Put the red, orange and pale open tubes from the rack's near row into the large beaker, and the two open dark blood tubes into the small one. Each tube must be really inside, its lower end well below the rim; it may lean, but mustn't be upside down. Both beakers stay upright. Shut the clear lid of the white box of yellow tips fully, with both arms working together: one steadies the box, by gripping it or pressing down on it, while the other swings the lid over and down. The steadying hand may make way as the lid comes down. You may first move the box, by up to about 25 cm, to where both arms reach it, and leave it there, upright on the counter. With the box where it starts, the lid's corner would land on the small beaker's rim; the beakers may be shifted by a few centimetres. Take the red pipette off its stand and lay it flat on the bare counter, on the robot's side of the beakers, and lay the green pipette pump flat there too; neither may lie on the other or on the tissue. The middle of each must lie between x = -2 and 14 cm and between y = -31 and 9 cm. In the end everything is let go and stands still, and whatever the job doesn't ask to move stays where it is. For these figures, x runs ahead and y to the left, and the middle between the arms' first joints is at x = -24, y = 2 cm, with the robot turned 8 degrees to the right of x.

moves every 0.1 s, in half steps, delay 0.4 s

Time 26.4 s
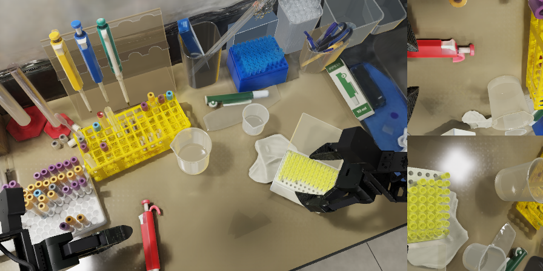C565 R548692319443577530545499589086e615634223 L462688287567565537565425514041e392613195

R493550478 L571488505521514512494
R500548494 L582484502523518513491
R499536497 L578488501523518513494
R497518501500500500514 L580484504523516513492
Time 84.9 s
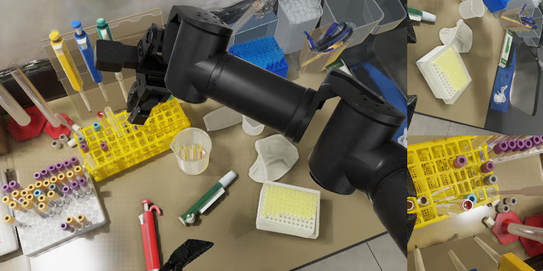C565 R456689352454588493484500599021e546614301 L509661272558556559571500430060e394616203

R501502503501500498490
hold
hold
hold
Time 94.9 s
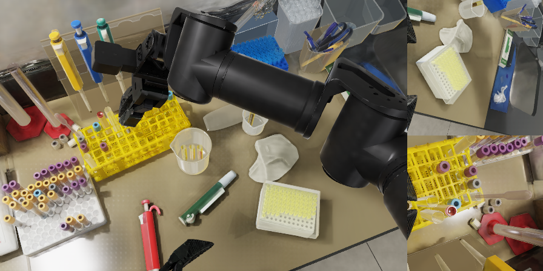C565 R452685349448585494488500599011e550612303 L509661272558556559571500430060e394616203

R501466509
R501486504
hold
hold
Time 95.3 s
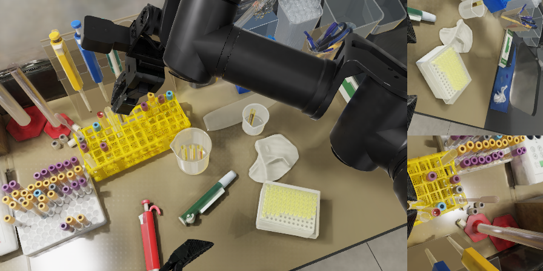C565 R452670349447585493488500599011e552606306 L509661272558556559571500430060e394616203

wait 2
R509502503e506500500
R537506516497502501500e531504503
R576510532e564506504
R617514547499504504500e599508502
R650512551499504504500e625506497
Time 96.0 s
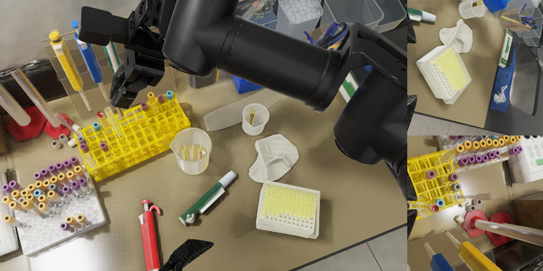C565 R452667350447585494488499599011e554603307 L509661272558556559571500430060e394616203

R677512546e640502485
R689508535499504502500e646494473
R693504520502502501500e647484460
R692500506e637474452
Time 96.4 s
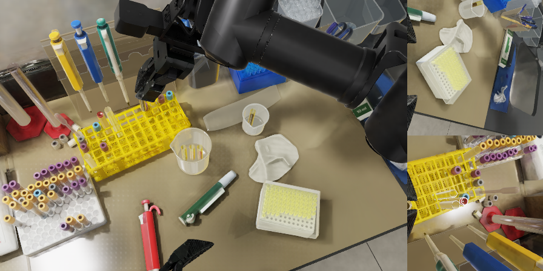C565 R464668354446584493488500599011e564604308 L509661272558556559571500430060e394616203

R673494493502502494500e619470448
R649490489503500492500e595468450
R610488485e570472460
R568492489e542482473
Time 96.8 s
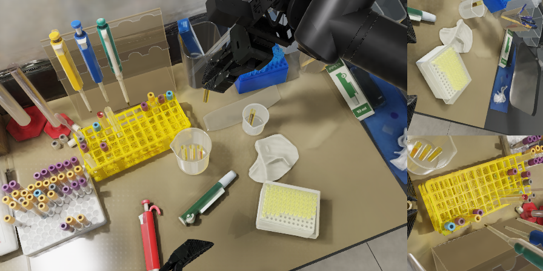C565 R503669360444583493488500599011e594602302 L509661272558556559571500430060e394616203

R529496496e517492489
R505498498
hold
hold
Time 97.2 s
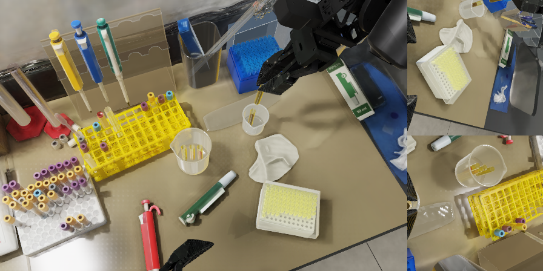C565 R529667358447585494488499599011e611597294 L509661272558556559571500430060e394616203

hold
hold
R498524499
R500548500
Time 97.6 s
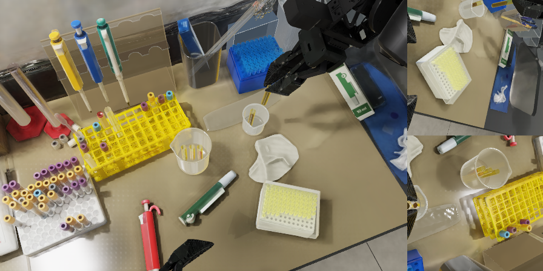C565 R531667357447585494488499599011e613596292 L509661272558556559571500430060e394616203

R503570499
R501576498
R501574498
R501572496
R501558498
R501548498
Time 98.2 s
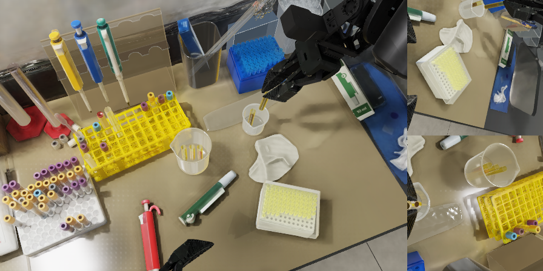C565 R531676358446584495488499599011e612599292 L509661272558556559571500430060e394616203

R500528500499500497514
R501514498499500497511
R498502499500500500508
hold
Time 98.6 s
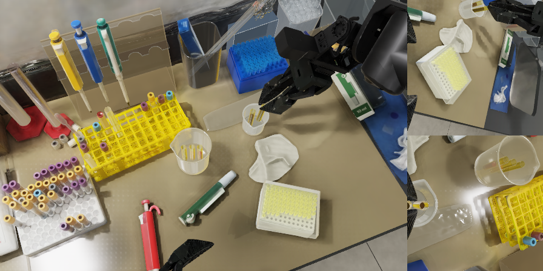C565 R531688358447584494488499599011e609604293 L509661272558556559571500430060e394616203

R501478503
R499456502
R511426500502500501515
R521408495502500501515
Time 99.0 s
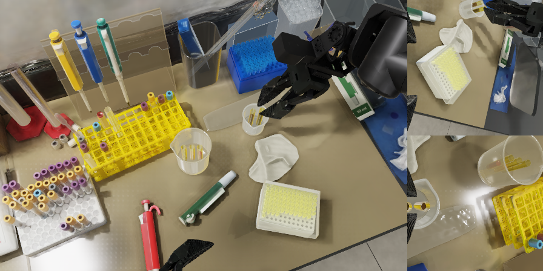C565 R531690357447585494488500599021e609605293 L509661272558556559571500430060e394616203

R542398490502500501539
R550398484502500501532
R551416489503502499540
R539432491503502499526
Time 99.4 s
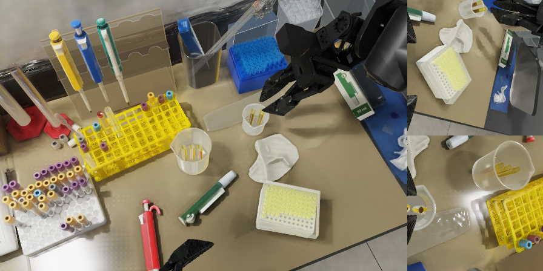C565 R532681356447585493488500599027e612601292 L509661272558556559571500430060e394616203

R521462495502500501516
R508484501502500501506
hold
hold
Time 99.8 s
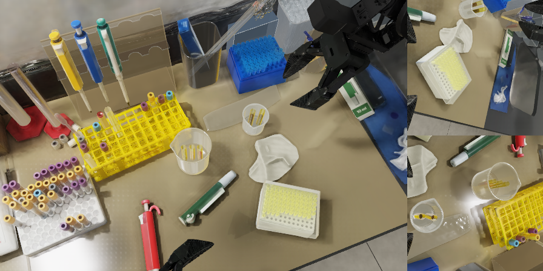C565 R541664353447585493488500599069e620592287 L509661272558556559571500430060e394616203

hold
hold
hold
hold
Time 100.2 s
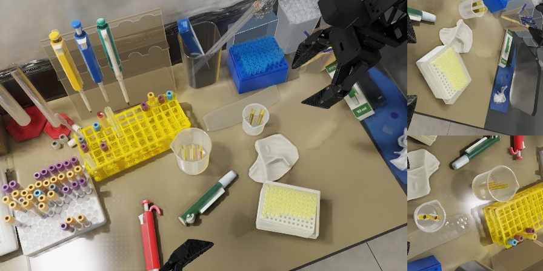C565 R543661352447585494488499599080e622590286 L509661272558556559571500430060e394616203

hold
hold
hold
hold
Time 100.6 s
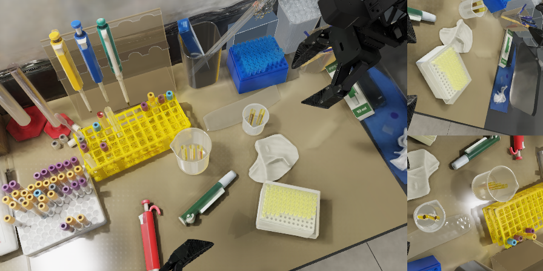C565 R542660352447585494488499599080e622590286 L509661272558556559571500430060e394616203

hold
hold
hold
hold
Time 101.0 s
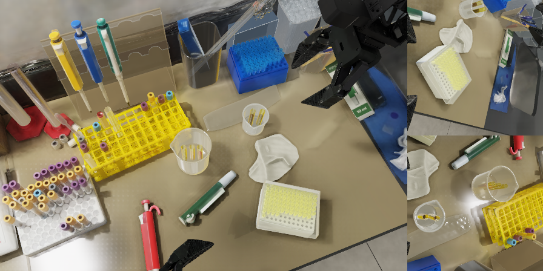C565 R542660352447585494488499599080e622590286 L509661272558556559571500430060e394616203

done
